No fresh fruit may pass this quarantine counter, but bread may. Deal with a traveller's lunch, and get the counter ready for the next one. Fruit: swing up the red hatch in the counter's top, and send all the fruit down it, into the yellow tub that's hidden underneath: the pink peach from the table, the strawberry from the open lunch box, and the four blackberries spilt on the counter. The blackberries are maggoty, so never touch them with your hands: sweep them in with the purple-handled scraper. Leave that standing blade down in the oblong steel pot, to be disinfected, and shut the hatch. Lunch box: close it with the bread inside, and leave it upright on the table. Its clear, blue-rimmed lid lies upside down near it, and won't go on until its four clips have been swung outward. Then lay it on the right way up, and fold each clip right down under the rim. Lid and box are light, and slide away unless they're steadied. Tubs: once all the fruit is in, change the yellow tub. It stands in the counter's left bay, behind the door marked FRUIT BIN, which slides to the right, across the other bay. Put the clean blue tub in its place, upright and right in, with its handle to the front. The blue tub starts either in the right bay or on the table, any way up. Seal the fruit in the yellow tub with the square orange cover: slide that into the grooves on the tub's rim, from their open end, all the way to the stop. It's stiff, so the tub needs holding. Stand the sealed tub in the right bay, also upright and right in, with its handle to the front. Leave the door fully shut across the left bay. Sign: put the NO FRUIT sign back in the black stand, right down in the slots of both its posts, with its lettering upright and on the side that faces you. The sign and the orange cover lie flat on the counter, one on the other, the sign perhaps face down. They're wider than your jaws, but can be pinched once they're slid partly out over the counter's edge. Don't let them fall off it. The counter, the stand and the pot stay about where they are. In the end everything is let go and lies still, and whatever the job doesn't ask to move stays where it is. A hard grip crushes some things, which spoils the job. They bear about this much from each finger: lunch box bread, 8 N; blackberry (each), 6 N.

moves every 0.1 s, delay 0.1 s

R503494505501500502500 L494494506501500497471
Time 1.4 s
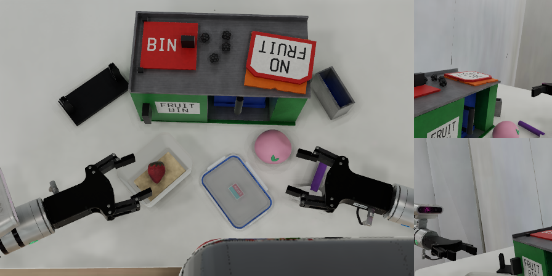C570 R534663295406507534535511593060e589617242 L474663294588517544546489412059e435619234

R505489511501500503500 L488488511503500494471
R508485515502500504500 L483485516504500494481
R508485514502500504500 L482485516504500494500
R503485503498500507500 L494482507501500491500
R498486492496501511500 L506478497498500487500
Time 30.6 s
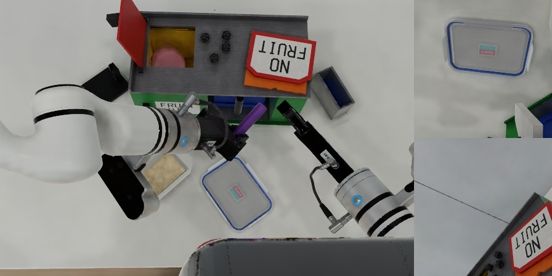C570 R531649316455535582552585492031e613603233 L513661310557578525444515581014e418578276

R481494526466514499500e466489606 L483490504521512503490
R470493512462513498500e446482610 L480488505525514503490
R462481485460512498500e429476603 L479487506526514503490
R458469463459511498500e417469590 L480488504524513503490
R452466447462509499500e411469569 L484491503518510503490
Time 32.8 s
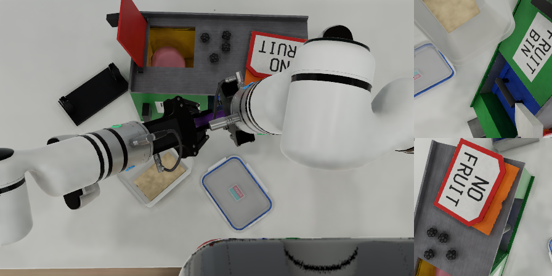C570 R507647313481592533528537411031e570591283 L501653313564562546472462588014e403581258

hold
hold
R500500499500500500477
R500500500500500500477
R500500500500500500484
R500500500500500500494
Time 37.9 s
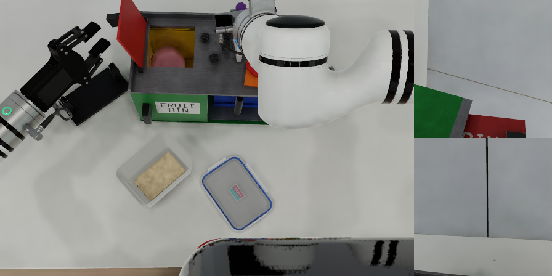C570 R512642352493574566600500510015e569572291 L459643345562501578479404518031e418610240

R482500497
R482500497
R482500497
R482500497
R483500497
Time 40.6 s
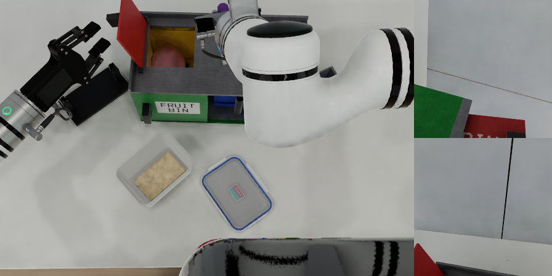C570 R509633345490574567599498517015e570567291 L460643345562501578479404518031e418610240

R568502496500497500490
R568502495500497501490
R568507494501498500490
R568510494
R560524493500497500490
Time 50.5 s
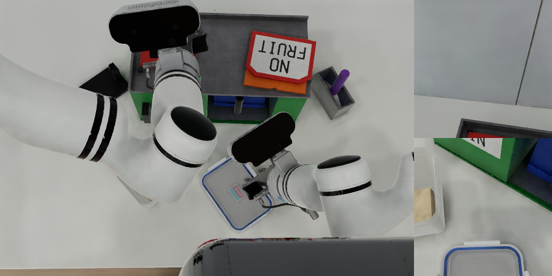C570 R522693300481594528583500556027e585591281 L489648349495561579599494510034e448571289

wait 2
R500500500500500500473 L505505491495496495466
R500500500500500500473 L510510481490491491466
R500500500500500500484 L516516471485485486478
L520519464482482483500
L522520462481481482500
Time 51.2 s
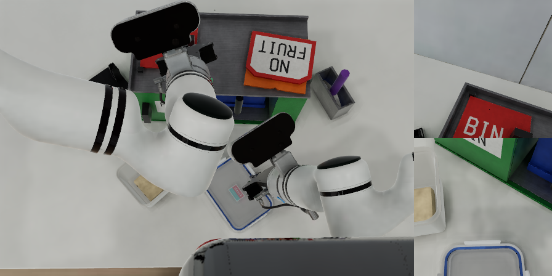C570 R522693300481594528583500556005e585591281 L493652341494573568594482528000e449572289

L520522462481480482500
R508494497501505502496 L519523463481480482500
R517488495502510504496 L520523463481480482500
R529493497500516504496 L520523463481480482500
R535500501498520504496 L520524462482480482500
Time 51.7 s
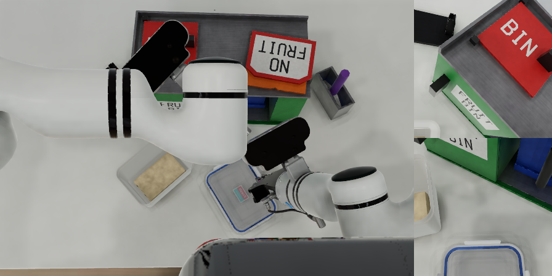C570 R526691298480593531588504548005e589592279 L503662323502592539568470567000e449579287

R520503504497523500496 L519525463482479481500
R501502507497523495496 L520526464483479481500
R487504503499513495496 L518527467483479480500
R488507499501505496496 L518528467482481480500
R495505499 L514528471481481481500
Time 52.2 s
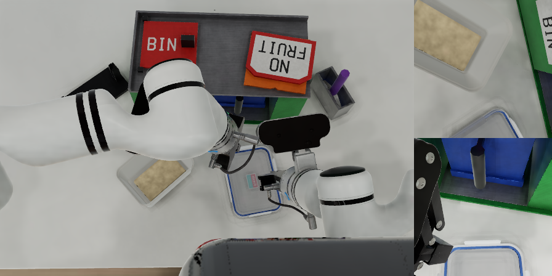C570 R531692301493594533599501517005e587597276 L513675307526596515528478594000e442592280

R497501500 L515528474482481481500
L510523482486485486500
L506518487489489490500
L505508494494494495500
L503503496497498499500
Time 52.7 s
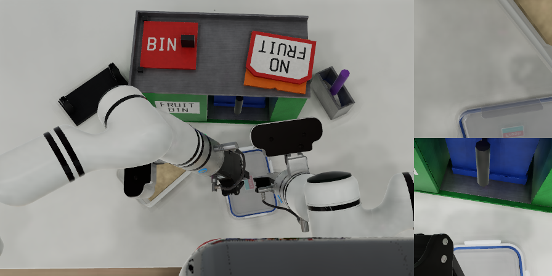C570 R530693300495594534599500516005e584599275 L517686298546589502499499600000e436603269

L504499498
L502499499
L502499499
L502499499
L502499499
hold
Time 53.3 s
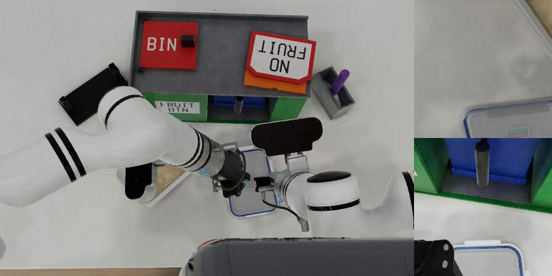C570 R530693300495594534599500516005e584599276 L518686298547588501498500600000e436604268

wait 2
L501510500
L501521501
L500522500
L500516498
R500500500499500509496 L500508498
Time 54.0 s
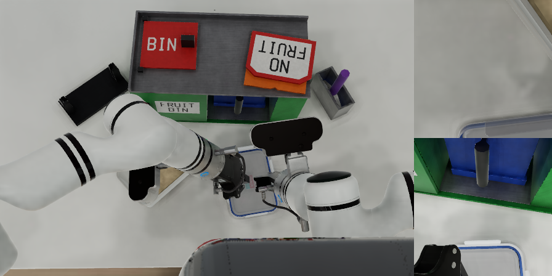C570 R530693300495594534599500516005e586598275 L518693298547588501499500600000e439605267

R501499500497500518496 L500504499
R508500501496501524496
R509500502496501527496
R510500501495501528496 Le496496503
R510501502495502528496 Le496495504
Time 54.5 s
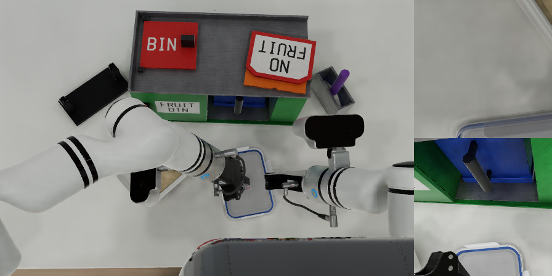C570 R529693300459587528591537517005e604594268 L518694297547588500499500600000e439606267

R508499504495502528496 L497500502
R507499504496502527496 L498500501
R506499506498501520496
R500500502499499515496
R496500499499499508496 L501498513
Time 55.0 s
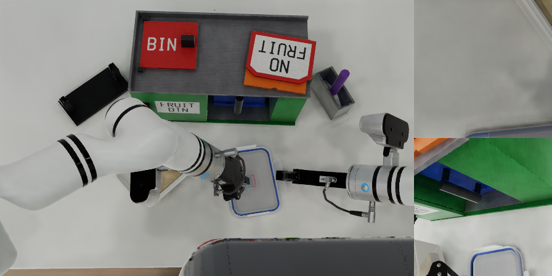C570 R533693301427564523567573510005e607591268 L518694298547588500499500600000e440605268

R496500497 L503494527
R497500498 L505493530
L508494523
L503497525
L500499529
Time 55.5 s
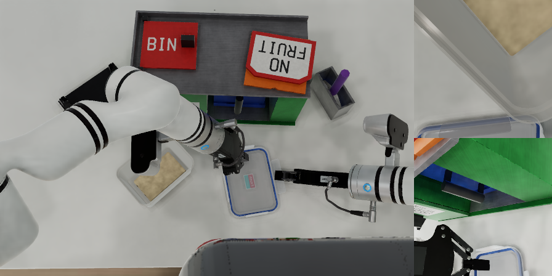C570 R532693301424560523564576510005e605594268 L518693310547588501499500600000e446601273

L500503521
L502505511
L504496502
L503486499
L498491487
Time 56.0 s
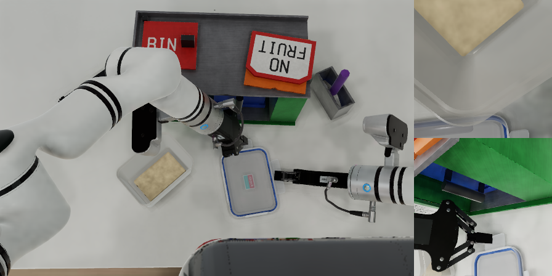C570 R532693301424560522564577510005e604594268 L519692317547588500498501600000e452599276

L492501474
L491506464e465507487
L491505463e467506486
L491504469
L493503476
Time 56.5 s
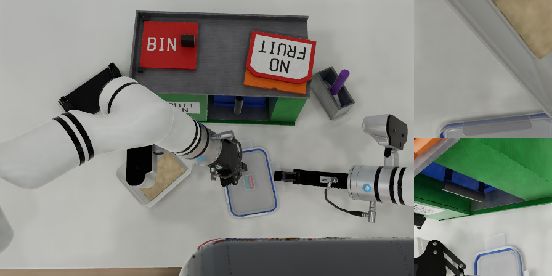C570 R532693301423560522563577510005e604594268 L517691302547588500499501600000e439601272

L486502487
L479502493
L476503498
L479502496
L483506497
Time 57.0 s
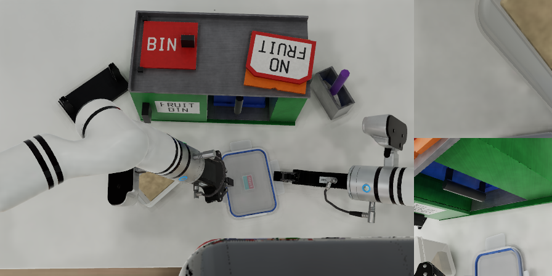C570 R531693301423560522563577510005e604594268 L510692296548588501499500600000e430602267

L489510498
L496499499
L500488498
L512490493
L523499489
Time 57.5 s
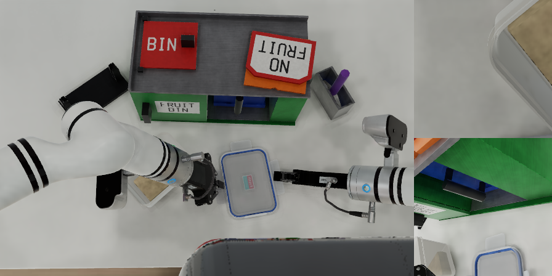C570 R531693301423560522563577510005e604594268 L506691295547588501498501600000e428602266

L534503482
L537502481
L532501484
L526501486
L516501479
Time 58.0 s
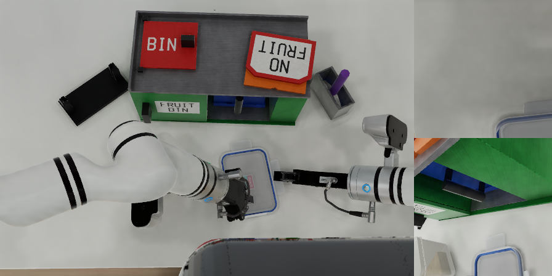C570 R531693301423560522563577510005e604594268 L520692288547588501498500600000e435605266

L510501470
L505505477
L503509485
L501499494
L500488497
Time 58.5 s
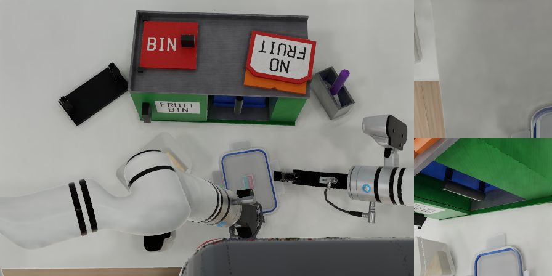C570 R531693301423560522563577510005e604594268 L524693280547588501499500600000e437608263

L500478500
L499474502
L500484501
L499496500
L499500499e498496504
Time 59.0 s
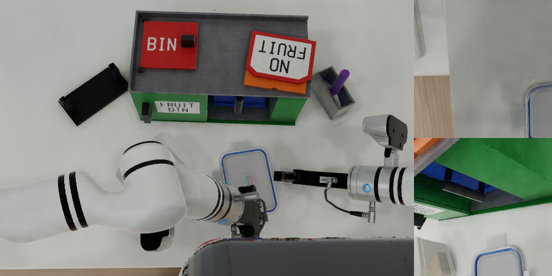C570 R531693301423560522563577510005e604594268 L524685280547588501498500600000e435606265

Le498496504
hold
hold
hold
R500484499506497499496 L489499491501500499500
R500469498512494498496 L478498483
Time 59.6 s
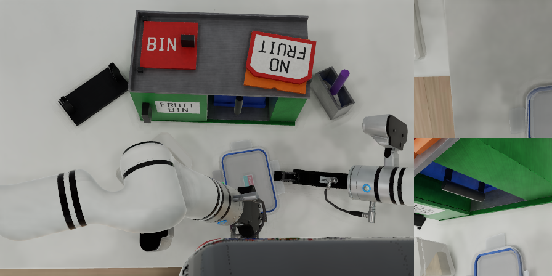C570 R531692301423560523564576513005e606593267 L524684279548588501499500600000e433605265

R502465497519491497496 L463499476
R504470496526488495496 L457498473
R502475493528487493496 L454499472499498500500
R501479492528488492496 L456499473
R499482492527488492496 L466500480
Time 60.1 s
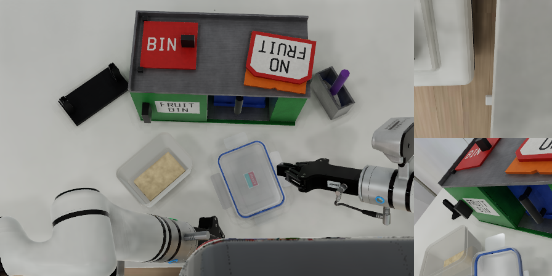C570 R530676300423555532562555556005e618587258 L506682266549587501499499600000e417603254

R497484491527488491496 L475500485
R495484493528488491496e508510463 L488499493
R494485493527488490496 L495501497
R492488493527487490496
R489488493528487491496
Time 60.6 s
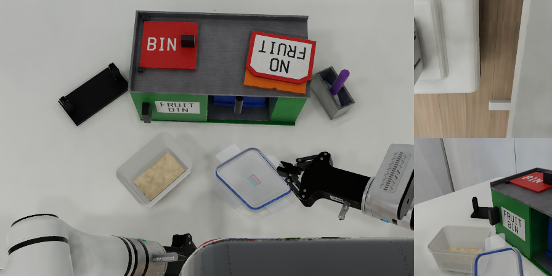C570 R529668298423549541550505587005e622591241 L498682261549587501498500600000e409599246

R489491494528488491496
R488492493528488492496
R488493494528487492496
R488496495528488492496
R487498496529488492496e482521476
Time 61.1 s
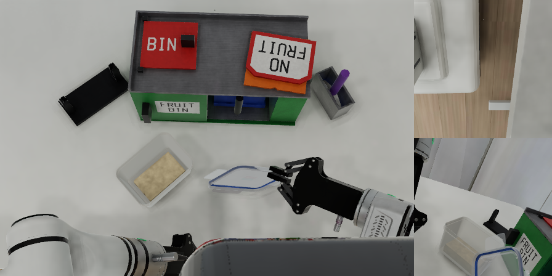C570 R524664296421540546524451584005e619597229 L498682261549587501498500600000e409599246

R485500494528488491496e479522477
R484503493529488490496
R484503494529489490496
R485508494528490492496
R485509495529490493496
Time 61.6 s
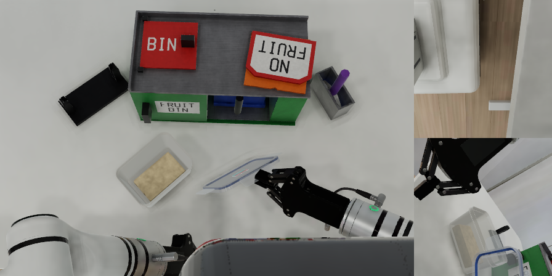C570 R519666294417530548495412547005e609607221 L498682261548587501498500600000e409599246

R487514496523492496496
R487515496517494499496
R496519492505497497496
R502520488494499495496
R511527485488500490496
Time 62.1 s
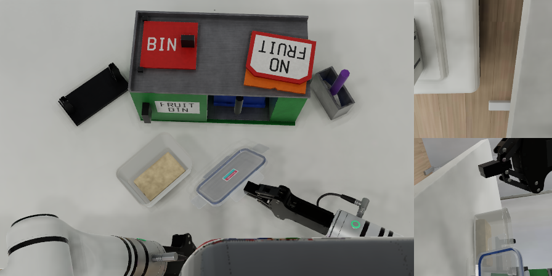C570 R516675291415525546483404520005e599614221 L498682261548587501498500600000e409599246

R515532485486500487496
R513528488488499487496
R510524493490499489496
R505512498495499494496
R501503501
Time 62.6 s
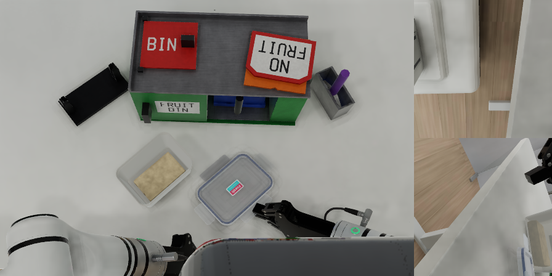C570 R521688285421549538466415540005e606610223 L498682261548587501498500600000e409599246

Re498501497
Re498501496
hold
R498499499
hold
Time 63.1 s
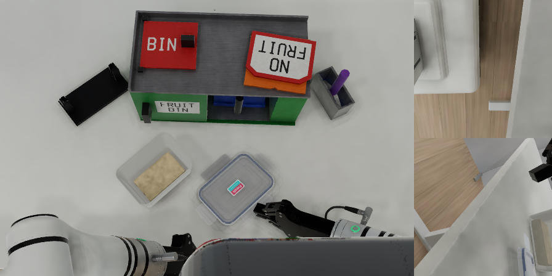C570 R521689285422550537465415540005e607610223 L498682261548587501498500600000e409599246

hold
hold
hold
R502483500502502503496
R504466500504504505496
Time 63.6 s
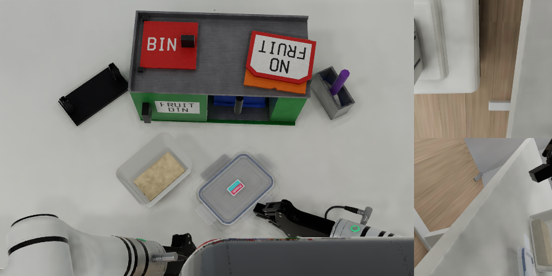C570 R521687285422549538466415540005e606610222 L498682261548587501498500600000e409599246

R499462505507509507496
R494464511509513508496
R474473512505512504496
R459482512501510498496
R453484511498504495496
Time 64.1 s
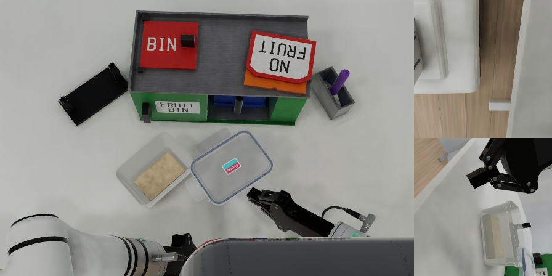C570 R515671289426539555478409535005e603609213 L498682261548587501498500600000e409599246

R455484510495499494496
R457485509492490495496
R456487507489485497496e501476629
R463499512493487502496e487484583
R469509515497490506496
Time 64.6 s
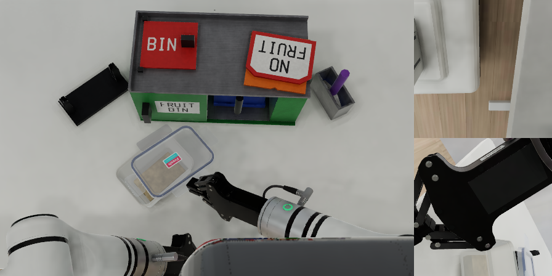C570 R491665292423549540471417547005e604608247 L498682261548587501498500600000e409599246

R485519508498496504496
R492515499
R497510491
R499504490
R499501487
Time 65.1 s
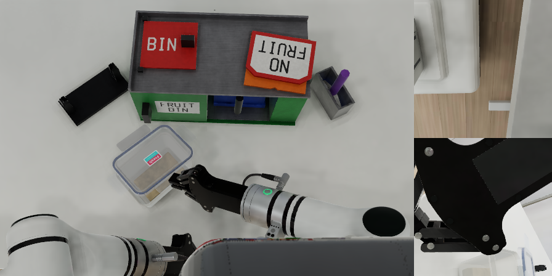C570 R486672294419547535472416547005e598611250 L498682261548587501498500600000e409599246

R500501487
R500504490503499498496
R501506494506499497496
R501507496507499497496
R501508496507499497496
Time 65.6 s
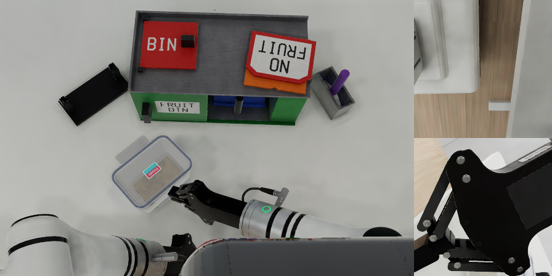C570 R486673289419547536469414541005e597613244 L498682261548587501498500600000e409599246

R501509497507500502496
R501510497508500507496
R501513493506501508496
R499512491504501508496
R498507494501501505496
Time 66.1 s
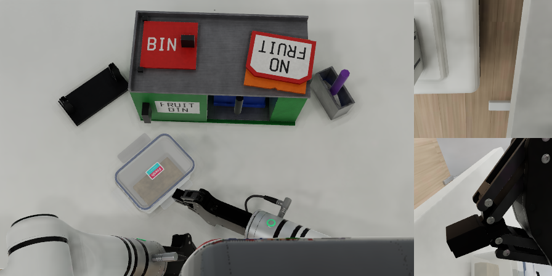C570 R487677289416535542474407526005e588619224 L498682261548587501498500600000e409599246

R498504497
R500503499
hold
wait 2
R501501500500500499518 L492494512501506501500
R501501500500500500518 L484489524501512503500
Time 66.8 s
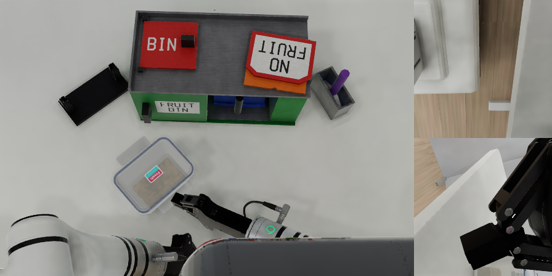C570 R486678288416533543477406527006e583620220 L498682261548588500500500600000e409597249

R501500500501500500514 L477484541502516506500
L475480545502519507500
R509495495e515496499 L473480551504520507500
R519490490499499500500e526492494 L472483549504520507500
R524488497490498491500 L473486548503520507500
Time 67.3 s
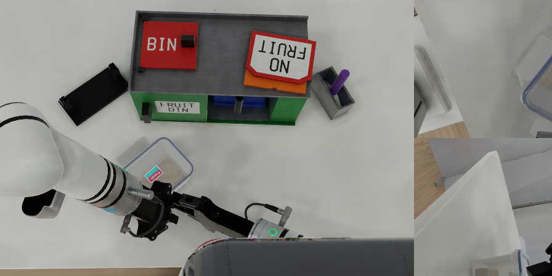C570 R488676286415532543478406527021e587618223 L485675281537592490533497595000e410579269

R516486504485496486500 L475488547502519507500
R515486512493496487500e545461598 L488493527501510503500
R510494516493499484500 L489495525501512503500
R502498507492501487500 L491498515500510502500
R496492509491499484500 L488495530502512503500
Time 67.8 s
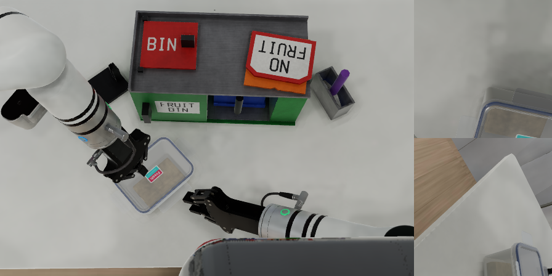C570 R493672286423556531461421547021e602602258 L473671299525596485557498582000e418573278

R492499502487502479500 L486501527502518505500
R483495500489502477500 L487504532504518506500
R483499493492501483500 L497504513501511503500
R485499494495501489500e445468519 L501502503500503501500
R493502497497501494500e470482508 L503500497
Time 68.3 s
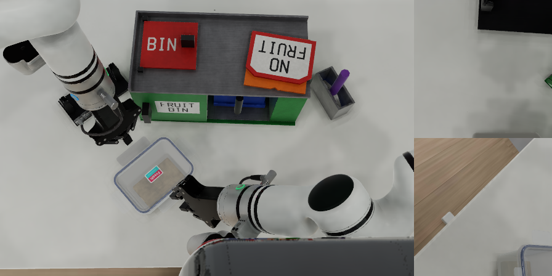C570 R489672286447582520443448563021e576580288 L467672311515598485574499567000e427573283

R495499499 L502500498
L502500499
hold
hold
hold
hold
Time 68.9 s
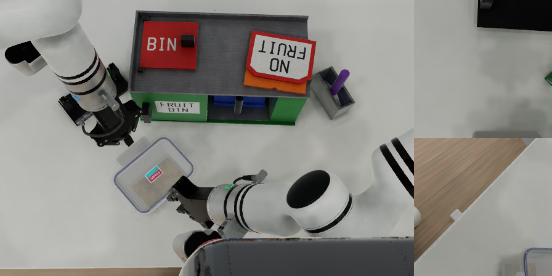C570 R487672285450584519441451564021e569576290 L467672311515598485574499567000e427573283

hold
hold
R498506501500500500479 L499506501
R497512501501501500479 L498512501
R499515499500500500488 L499516500
R500516497 L499516499
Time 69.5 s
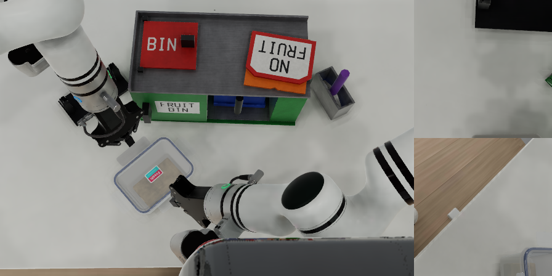C570 R486675286450584520442450564000e569578289 L467675311515598485575499566000e428575283

R500516500 L500517499
R499516500 L500517498
R498512501 L502513496
R498508503 L503509495
R496505504 L504505493
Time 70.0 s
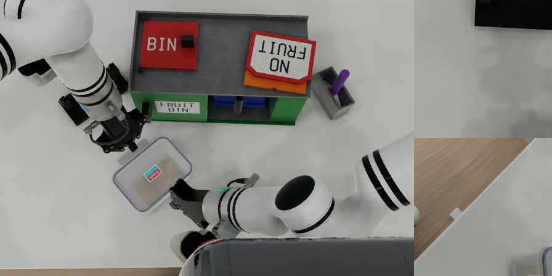C570 R486682287449584520442450564000e568583287 L468682311514598485575499567000e431579283

R495503506 L506503491
R495501507 L506502491
R495500507 L505501492
R495499508 L506500492
R495499509 L508500490
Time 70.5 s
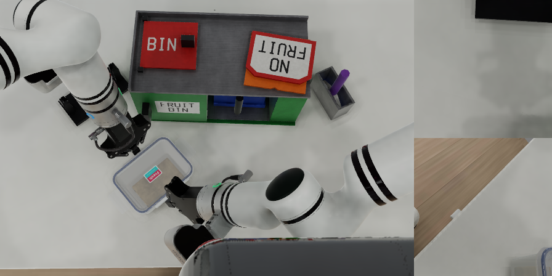C570 R484683288450585518441452565000e565582288 L469683309513598486574499567000e430580282

R496498510 L508500490
R497497510 L508500489
R498497510503501501500 L508500489497500498500
R498497510503501501500 L508500489497500498500
R499497510503501500500e497496501 L508500489497500498500
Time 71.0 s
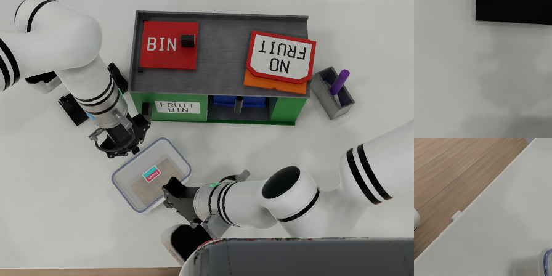C570 R483684287450585517441452565000e564582288 L469683309513598487574499567000e430579282

R499497510e497495502 L508500489497500498500
R498497510503499500500 L509500489497500498500
R498497510503500501500 L508500489497500498500
R499497510 L508500489497500498500
R499497510 L509500489497500498500
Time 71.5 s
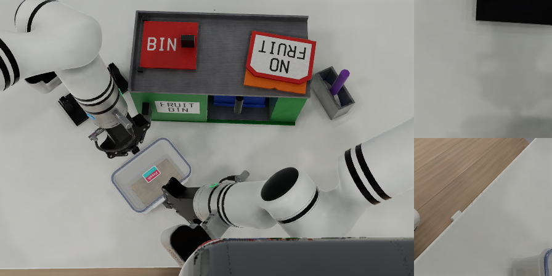C570 R483684287450585517441452565000e563582288 L469683309513598487574499567000e430579282

R499496510 L509500489497500498500
R499496510 L509500489497501498500
R505496503 L503500496497501498500
R511496496 L497500502497500498500
R513483497 L495487506
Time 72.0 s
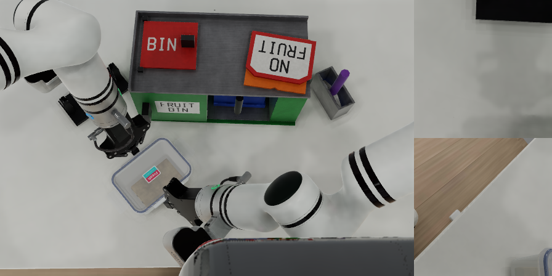C570 R484683287449584519442450564000e565581288 L469683309514598485575500566000e429579282

R512471497499502499500 L492474509501499500500
R511468525499504499500 L491472490508499500500
R508483525 L492485485507499500500
R508484539502504498500e496464507 L487488470508500500500
R508488544499504498500e488458506 L489487462513499500500
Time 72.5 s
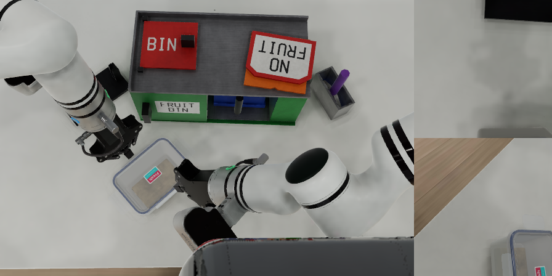C570 R489673292451585520444452567000e568571291 L467674305515599492574494567000e419573278

R508487563501506499500 L488490449514500499500
R507497548500505499500 L488499458513500500500e467502465
R503505531499504499500e481489499 L491505465512500500500
R500505513 L495505481507500500500
R497501502 L498502492
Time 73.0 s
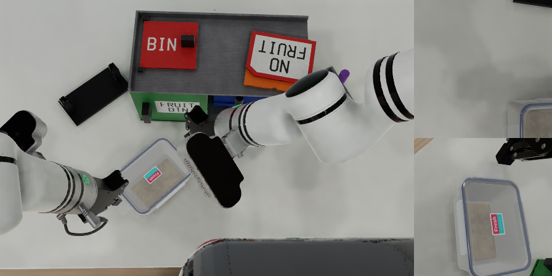C570 R492671313455587523448454572000e562558292 L464672285516598513573480565000e404571264

R499501498
hold
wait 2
R500507499 L498506499
R500513498 L497513498
R500516497 L498516498
